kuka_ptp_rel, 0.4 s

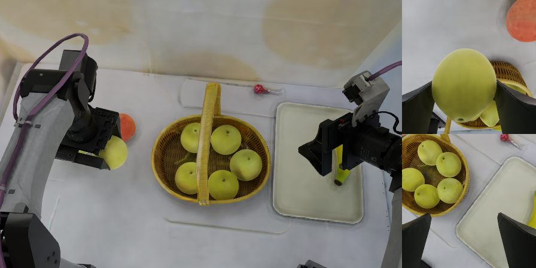R joints -25 66 69 -61 -47 -36, 263 -232 245, 64 51 -57, 50 -84 -19, 84. L joints -3 94 80 -77 -2 -79, 280 186 140, 0 3 -100, 97 -24 0, 69. Camera 3 4 864, 40 -2 -92, -1 -100 2

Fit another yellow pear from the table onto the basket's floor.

R: GRIP(85.0)
L: PTP_REL {A1 -8.20, A2 4.21, A3 6.57, A4 -3.11, A5 -0.19, A6 -8.97}
L: GRIP(55.0)
